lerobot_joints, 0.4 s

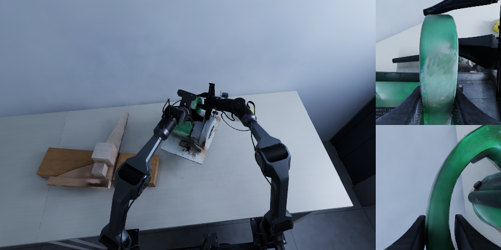R joints 13 123 -102 72 37 47, 553 -63 237, 59 71 -39, -71 21 -67, 30. L joints -34 124 -119 2 50 -6, 485 -23 230, 57 -32 -75, -49 -87 0, 29. Camera -125 32 1053, 55 -4 -83, -9 -100 -2
{"right_j1.pos": 13.0, "right_j2.pos": 122.6, "right_j3.pos": -101.7, "right_j4.pos": 71.9, "right_j5.pos": 37.5, "right_j6.pos": 47.2, "right_grip.pos": 31, "left_j1.pos": -34.3, "left_j2.pos": 124.3, "left_j3.pos": -119.3, "left_j4.pos": 2.0, "left_j5.pos": 49.8, "left_j6.pos": -5.5, "left_grip.pos": 29}

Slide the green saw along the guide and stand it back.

{"right_j1.pos": 13.1, "right_j2.pos": 125.4, "right_j3.pos": -103.5, "right_j4.pos": 66.8, "right_j5.pos": 35.3, "right_j6.pos": 51.7, "right_grip.pos": 0, "left_j1.pos": -31.7, "left_j2.pos": 126.4, "left_j3.pos": -117.1, "left_j4.pos": -7.6, "left_j5.pos": 43.5, "left_j6.pos": 2.2, "left_grip.pos": 0}
